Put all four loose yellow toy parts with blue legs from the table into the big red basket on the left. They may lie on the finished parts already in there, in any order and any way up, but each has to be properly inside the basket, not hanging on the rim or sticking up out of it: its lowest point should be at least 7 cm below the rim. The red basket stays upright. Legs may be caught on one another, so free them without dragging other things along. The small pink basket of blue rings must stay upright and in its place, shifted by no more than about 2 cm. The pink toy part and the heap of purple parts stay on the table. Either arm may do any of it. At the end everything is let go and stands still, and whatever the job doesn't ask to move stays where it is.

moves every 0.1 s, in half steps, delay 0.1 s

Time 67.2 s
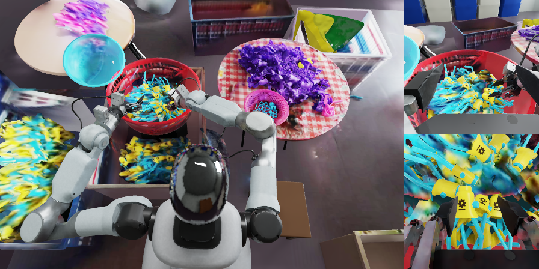C562 R453770445445571545563499578053e561690356 L423707416531525592595502467093e359719271

R539396482502498501500
R539398482504498501540
R539400482504498501540
R531416484502498501530
R526432487502500501512e520436474
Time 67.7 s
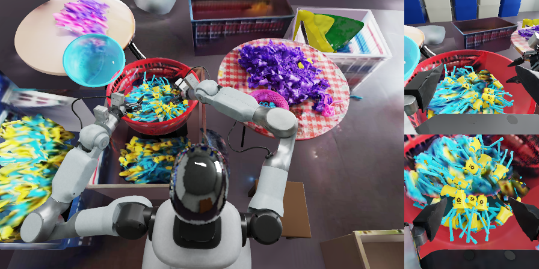C562 R463746442445569546562498578086e574676351 L423707416531525592595502467093e359719271

R512464491e506452484
R505488497
R503506497
R501504498
hold
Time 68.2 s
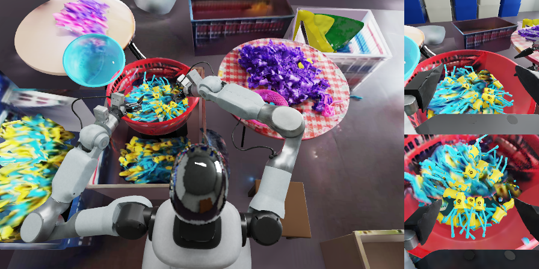C562 R465739440444568547563498578092e576669348 L423707416531525592595502467093e359719271

hold
hold
hold
hold
hold
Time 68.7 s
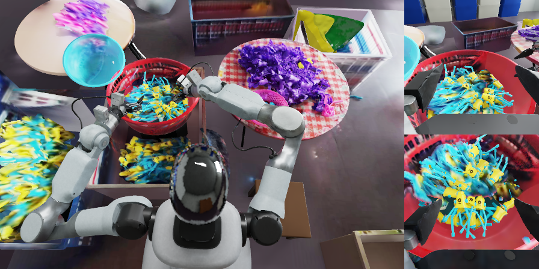C562 R466740440444569547563498578092e576669348 L423707416531525592595502467093e359719271

hold
hold
hold
hold
hold
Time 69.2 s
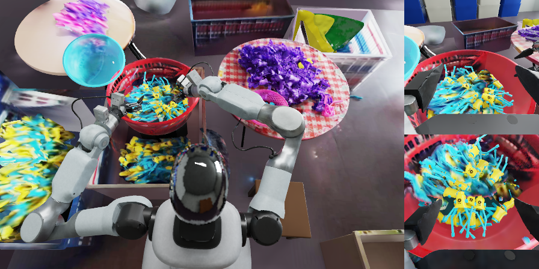C562 R466740440444569547563498578092e576669348 L423707416531525592595502467093e359719271

hold
hold
hold
hold
hold
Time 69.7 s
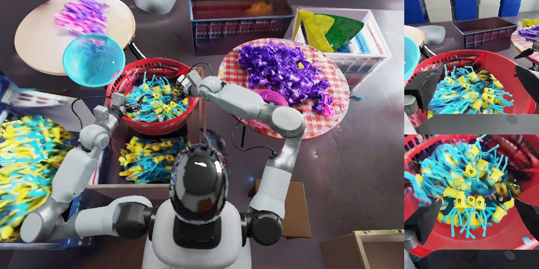C562 R466740440444569547563498578092e576669348 L423707416531525592595502467093e359719271

done
